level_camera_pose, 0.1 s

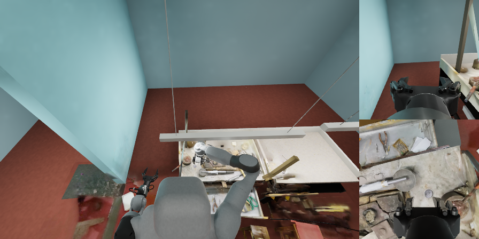R 130 1229 527, 1 100 2, -98 1 21, 54. L -263 1135 456, 14 26 96, 99 -1 -14, 89. Camera 1300, -2 75 66, 100 3 0
R533807382501600502402501521054 L434784364514526596599499486089

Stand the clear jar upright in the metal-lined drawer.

R528810384500600500403500524053
